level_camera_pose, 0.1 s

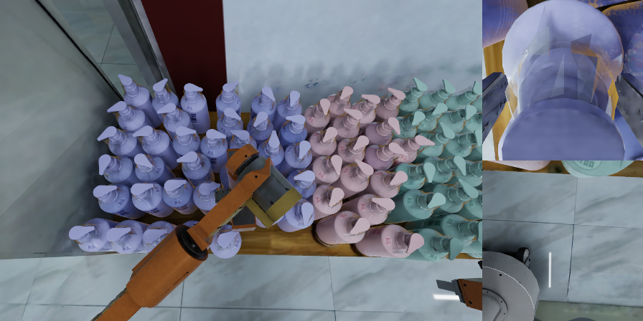R 475 520 -70, -4 100 2, 100 4 3, 84. L 7 564 110, 0 100 0, -8 0 100, 52. Camera 750, 2 93 36, 100 -2 0
R619630233496600502600504503084 L502641278500600500492500600052

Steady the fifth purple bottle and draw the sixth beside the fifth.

R619630233496600502600504503078 L502640278500600500491500600052
